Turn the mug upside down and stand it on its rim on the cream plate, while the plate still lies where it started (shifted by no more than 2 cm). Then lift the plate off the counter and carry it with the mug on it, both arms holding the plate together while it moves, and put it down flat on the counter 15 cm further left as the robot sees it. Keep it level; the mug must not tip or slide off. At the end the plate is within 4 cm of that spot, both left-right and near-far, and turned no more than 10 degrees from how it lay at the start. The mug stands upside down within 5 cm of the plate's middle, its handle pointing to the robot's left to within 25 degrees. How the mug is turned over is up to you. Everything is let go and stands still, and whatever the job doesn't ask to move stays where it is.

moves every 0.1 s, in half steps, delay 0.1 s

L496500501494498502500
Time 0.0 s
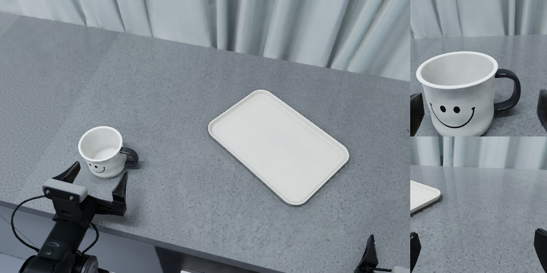C555 R591663301528511595596494473100 L444662342527511596596502473100

L492498502490496503500
L487494504475490507500
L478484504465486510500
L478462504455486510500
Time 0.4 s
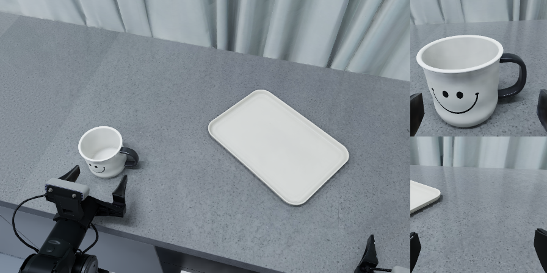C555 R591663301528511595596494473100 L443666342524519595597502475100

L483450505449486510500
L489448505444492507500
L495448505443496503500
L500456508450506499500
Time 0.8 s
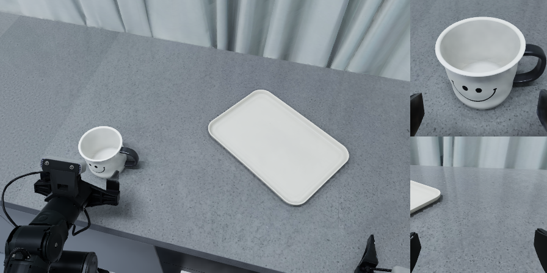C555 R591663301528511595596494473100 L439664342513553584599502483100

L503462512458512497500
L509468516476520496500
L516466520488526493500
L517468518498522494500
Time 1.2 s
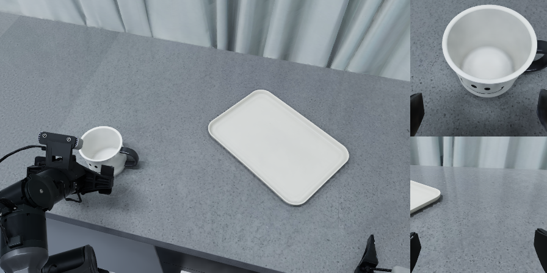C555 R591663301528511595596494473100 L436662343514572568598499481100

L519468516502518493500
L522470511504514493500
L523470508504510493500
L523470508506508490500
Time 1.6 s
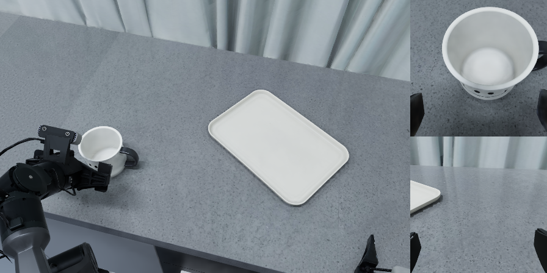C555 R591663301528511595596494473100 L436661345517573566597499476100

L522470506506508490500
L522470506504508491500
L520476505504506493500
L513486503503504495500
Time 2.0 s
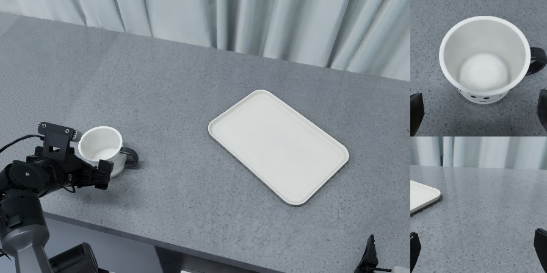C555 R591663301528511595596494473100 L437659345520572566597498474100

L509494502
L506496500
hold
hold
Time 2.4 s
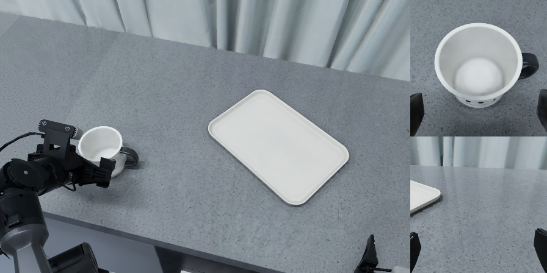C555 R591663301528511595596494473100 L438658346522571567596496472100

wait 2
L502506501500502500500
L504510505501504498500
L506520513507508496500
L505530519511512495500
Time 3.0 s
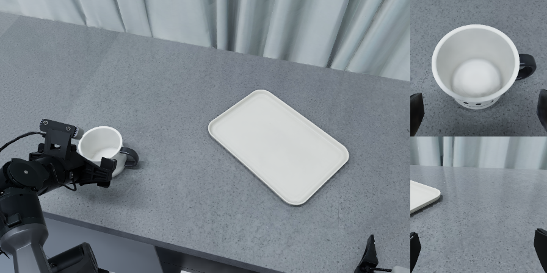C555 R591663301528511595596494473100 L439657346523571567596496471100

L504534528517512493500
L501534535523512494500
L501532539527508493500
L502530539527506493500
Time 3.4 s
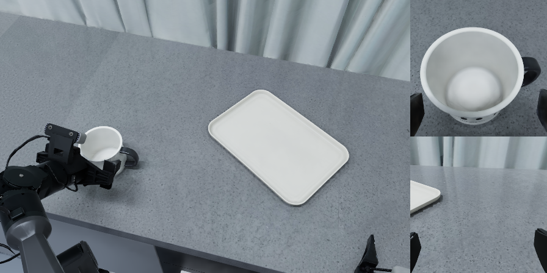C555 R591663301528511595596494473100 L440663351531563571593495463100

L508528535523504492500
L511526532521506492500
L515522525514506492500
L518516520512508492500
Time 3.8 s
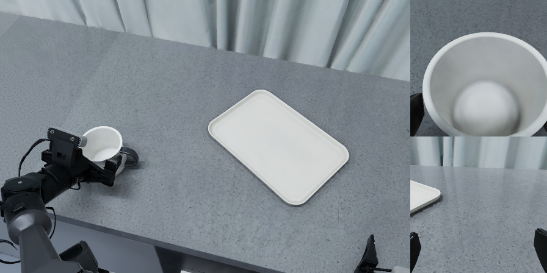C555 R591663301528511595596494473100 L439668357533554578592499462100

L522508511509510493500
L522504504507510494500
L523500500504508493500
L524498496504508493500
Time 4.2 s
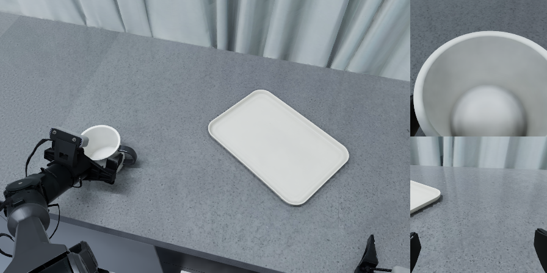C555 R591663301528511595596494473100 L438670360533552579592500461100

L523496494504508493460
L525496493502508493460
L525496493502508491460
L525496491502508491460
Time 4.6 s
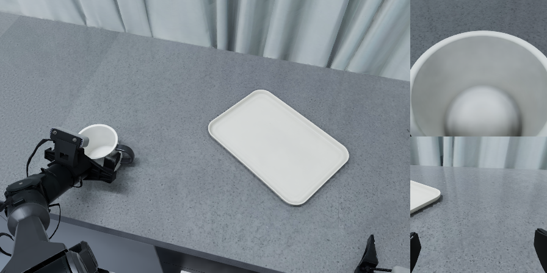C555 R591663301528511595596494473100 L438671360533551579592500462087

L523496492502508493460
L519498493500508494490
L513500494500504494490
L506500498
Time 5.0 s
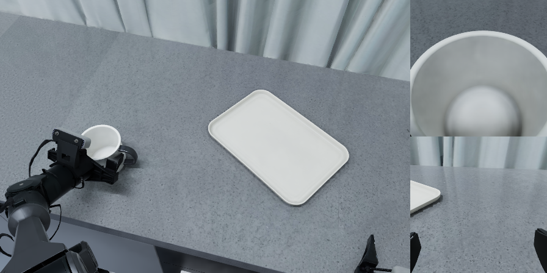C555 R591663301528511595596494473100 L440670360536550579591499459088

L502500499
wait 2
L501492502
R500498500 L501484504
R495490505496498507500 L506464513498498492490
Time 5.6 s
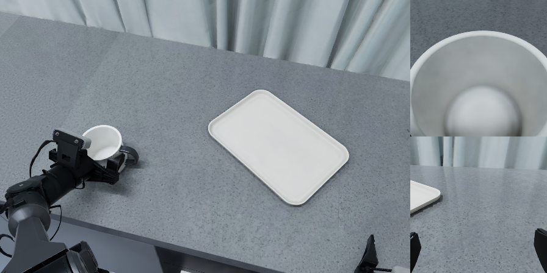C555 R591663301528511595596494473100 L441670359537549579591497459088

R490482509494496514500 L510446522496498487490
R480464524489492528500 L522426542492492471490
R468452536484488540500 L532416555488488458490
R457442554480482547500 L546418570482482443490
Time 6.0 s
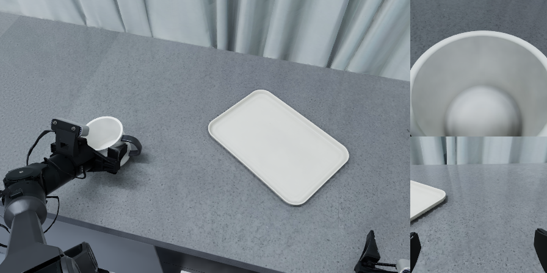C555 R590660303524517596597502475100 L445664363543548576590484460088

R447438564479480551500 L553424579475478434490
R440440577479478551500 L564428580470476429490
R436442582479476551500 L572426582468474428490
R431446588480474549500 L585426576466476429490
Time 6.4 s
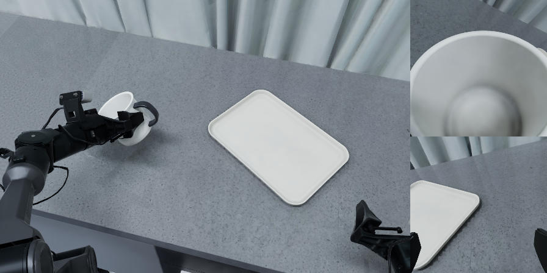C555 R581649314507532594595528483100 L456655373554544572579445474088

R428446591484472548500 L595426571466476431490
R426448591488472545500 L604426560464478431490
R424450592490474544500 L611424554463480434490
R419454591491472542500 L618424544459482435490
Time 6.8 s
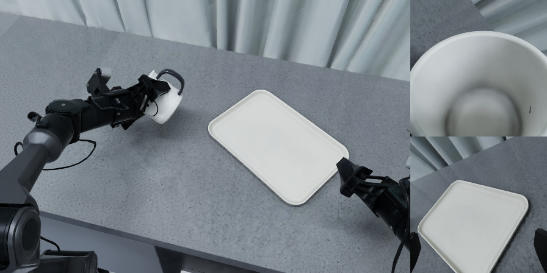C555 R571641330486539591586551491100 L473650382564539566552415500088

R414454588491470544500 L624424534458482437490
R411454585493470543500 L631424522456484438490
R407452584496468545500 L634424513454484438490
R405450583500468546500 L639422499452486441490
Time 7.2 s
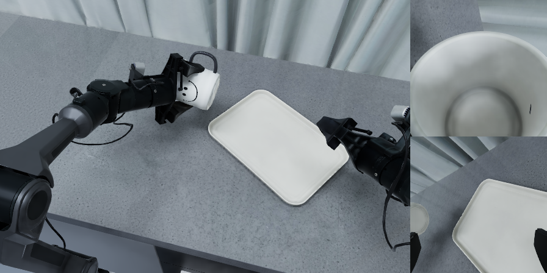C555 R562637348469539587573568495100 L496646387572536559520407533088

R402448579503466547500 L639420491453486443490
R407446567504468545500 L622422483459488451490
R410442556507468542500 L602422480467490457490
R424442532509472533500 L564424484483490469490
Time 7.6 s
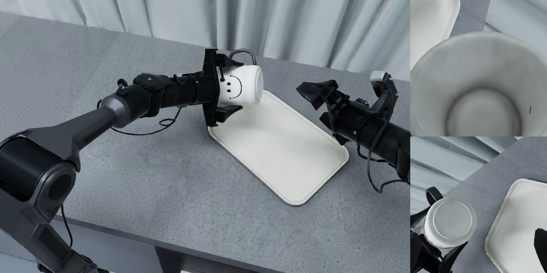C555 R553635366455533583557582497100 L520645384579534551493422563088

R432442509511472526500 L537424490496492478490
R444442486512476520500 L510424497506492486490
R451440472512476513500 L498424501514492490490
R452438463511478511500 L492424502517494493490
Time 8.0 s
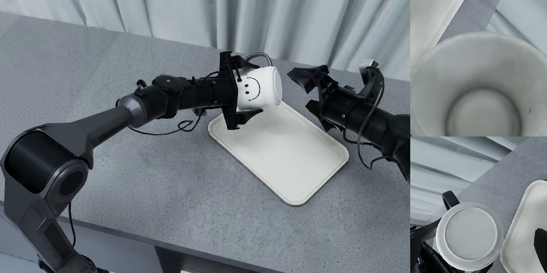C555 R550636374451530582549587498100 L528645382581534548485432572088

R454438461513478511500 L492424502519494493490
R454440461511478511500 L492424500519494493490
R456442460513478509500 L492426500519496495490
R461446463511480509500 L491432498517496495490
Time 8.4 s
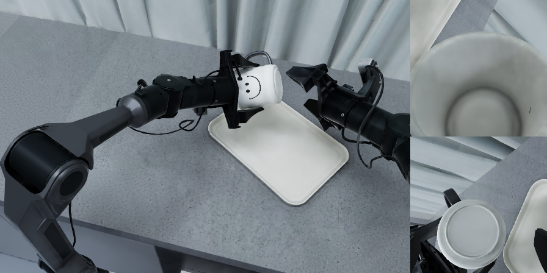C555 R548635374449529581548588499100 L528643383580533550483432571088

R469456469510484506500 L493450498513498496490
R478474479505488505500 L495474497508498498490
R486490487502492501500 L498494501
R493498496
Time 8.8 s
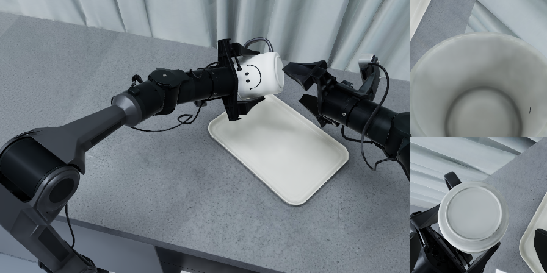C555 R544629370443523579545589507100 L527636383580527553481427566088

R498502499 L498504501
hold
hold
L500504500
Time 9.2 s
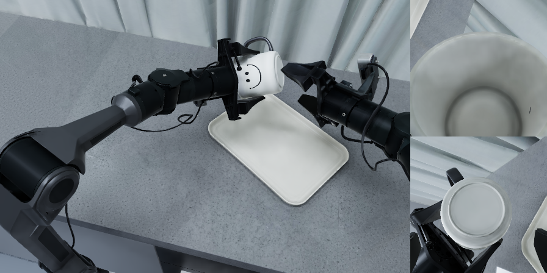C555 R544628369442523578545589507100 L527635383580527553481427566088

L500504500
L500504500
L500504500
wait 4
R496504507
R491504513
R481508528502500499500
R475512544504502499500
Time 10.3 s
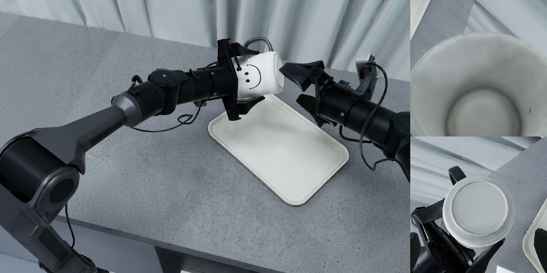C555 R542628370441523578545589508100 L527636383580527553481427566088

R472518556
R470518558
R473514553
R475510546
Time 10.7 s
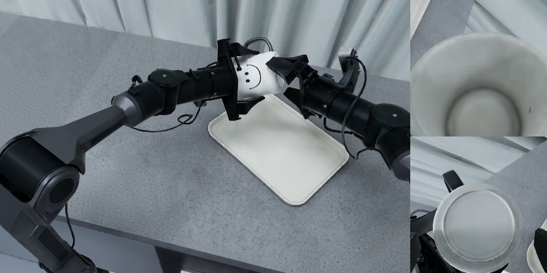C555 R537631377441522578545589509100 L527636383580527553481427566088

R484506533
R490502524
R496498514501502498460
R500494506502500499460
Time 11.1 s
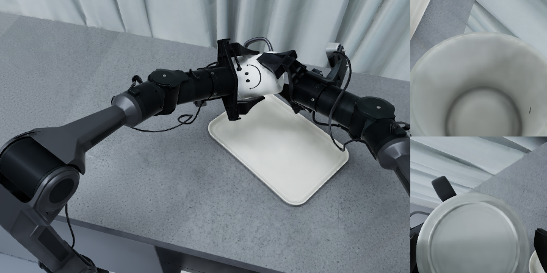C555 R534633382441522578545589509093 L527636383580527553481427566088

R501494504502500499460
R503496503501502498460
R503496503501502498460
R503496503502502499460
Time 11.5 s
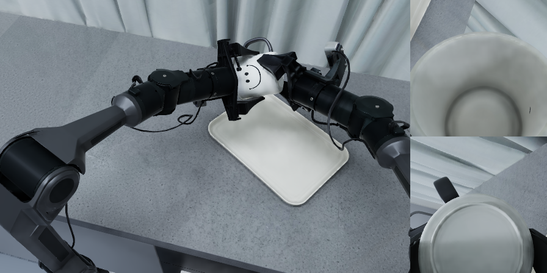C555 R534633383441522578545589509086 L527636383580527553481427566088

R503496503
R503496503
R503496503
R503496503
R503496503
R502496501
R502498501
hold
L501500498498502501514
L501500498498502501513
L501500498500502500511
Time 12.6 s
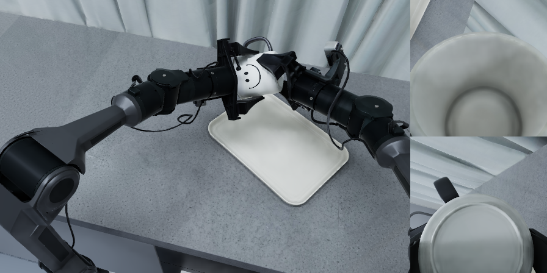C555 R534633383442522579546588509086 L527636383580527554481427566093

R496498495
R495498495
R495498495
R495498495
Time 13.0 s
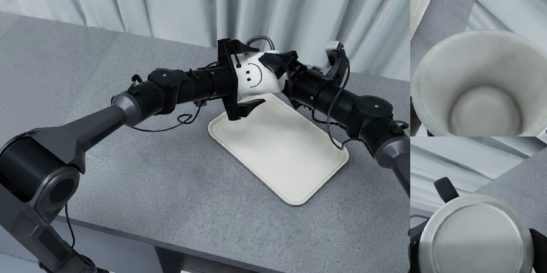C555 R534633384443522579547588509086 L527636383580527553481427566099

R495498497 L493500498
R497500497 L488498495
L469492486
L452486478
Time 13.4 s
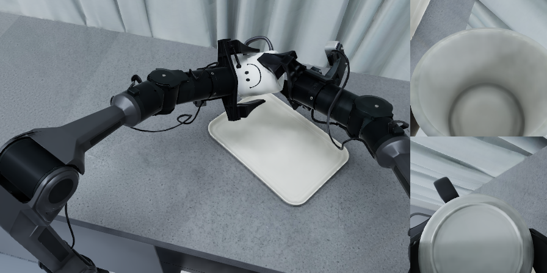C555 R534633383442522579546588509086 L527635382581527552482427566099

R500502500499498498490 L431480467501500502500
L419480462501500504500
R496508495504492486490 L420494474510508512500
R492514494508488477490 L426510487516514520500
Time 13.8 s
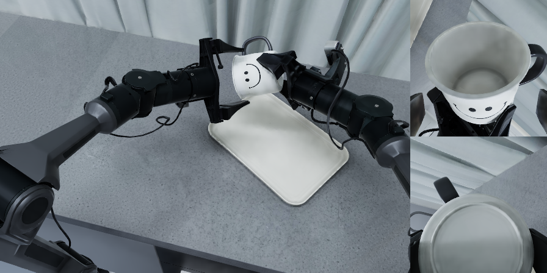C555 R533632383441522578546588510086 L516630376581526552483425564099

R490526488513478459490 L439534513530524533460
R490534486518470445490 L446552531538532541460
R495548483521464434490 L456560543546538545460
R501556483522464430490 L463564552546542547467
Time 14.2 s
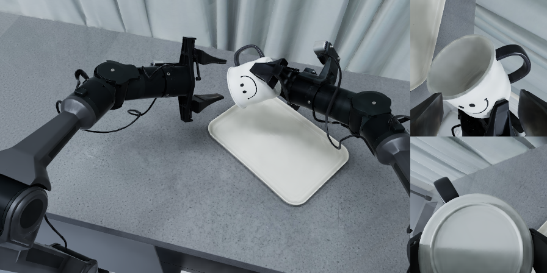C555 R531635380436529571561576523086 L506632377584531544505414551060

R514562484521464428490 L478566554546542547480
R523564485519464428490 L488564553548542545493
R536566488519464426490 L505562555548542545500
R545566492517464427490 L514560556550540544500
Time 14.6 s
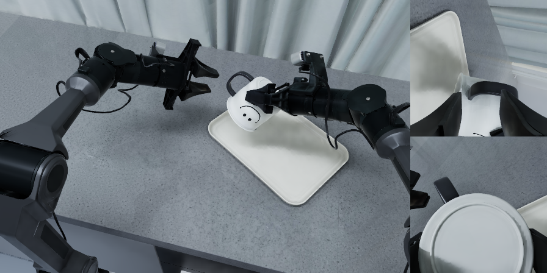C555 R531644375434548558575546548086 L502641385584544532539410520034

R560564498515468427490 L520560559550540546500
R565560501514470430490 L526560555552542546500
R561548504513476442490 L526558557552542544500
R555538510512482453490 L525558560552544544500
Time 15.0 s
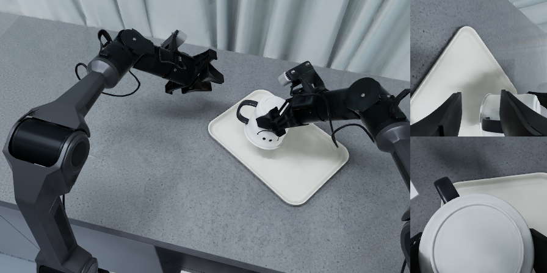C555 R538653372444569546573514567086 L505650393578558523562423483034

R539524514510492470490 L523556560552544544500
R528514519508498483490 L523554560554544543500
R518506520508504492490 L520548557550540538500
R514502521507506496490 L519540555546536533500
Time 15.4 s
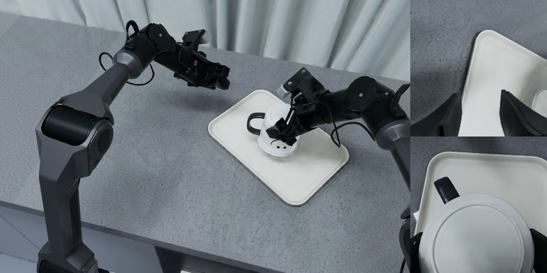C555 R543657370451576542568502574086 L509660401568570519568449447034

R512502522508506498490 L514524544536524523500
R510500522508506498490 L510512535527516515500
R510500522508506500490 L507498525519506507500
R510500522508506500490 L505488519515502502500
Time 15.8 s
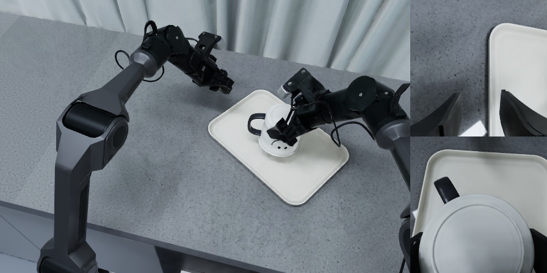C555 R543657371452577542567502574086 L511666406561577518563467430034

R509500516506504498490 L502484516512498499500
R505502509 L504484515512496497500
L504484515509496495500
L504484515509496495500
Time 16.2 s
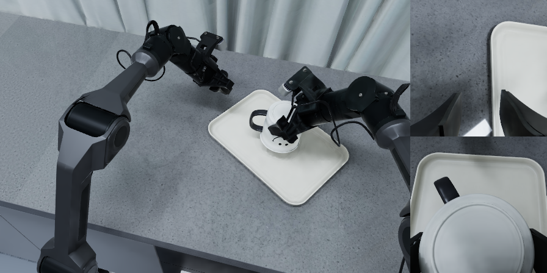C555 R545657373453576545569499572086 L511667406560578518562469428034

L502484514509496495500
L501486512507496496500
L502490508505496496500
L501492502
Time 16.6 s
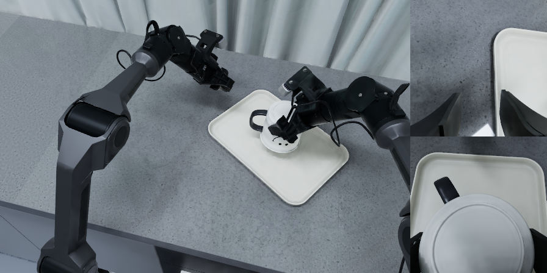C555 R545657373453576545569499572086 L511666408561576522563471428034

L500496500
hold
hold
hold
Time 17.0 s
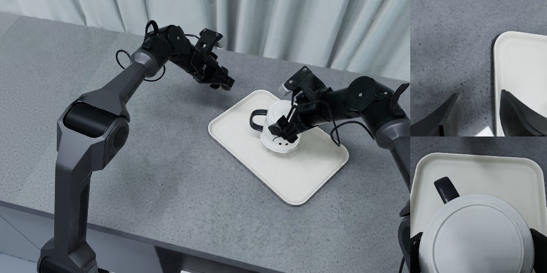C555 R545657373453576546569499572086 L511665408561576523563471428034

hold
R500506500
R500514500
R502528501
R504542501
R502548501
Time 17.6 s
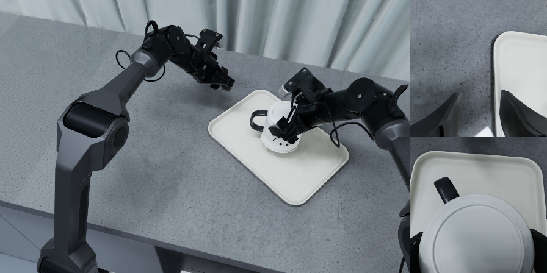C555 R545659374454576546569497573086 L511665408561576523563470428034

R502546499
R499532498
R498522499
R497512497499502504515
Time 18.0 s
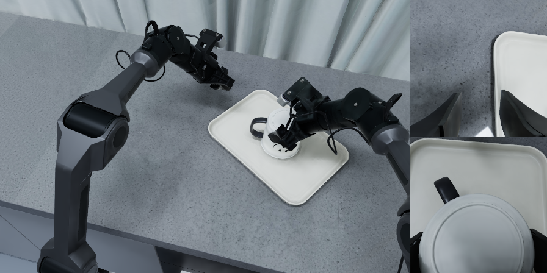C555 R546665374454576546568497573086 L511665408561576523563470428034

R497508497499502504515
R496506495499502502513
R498506494
R498506492
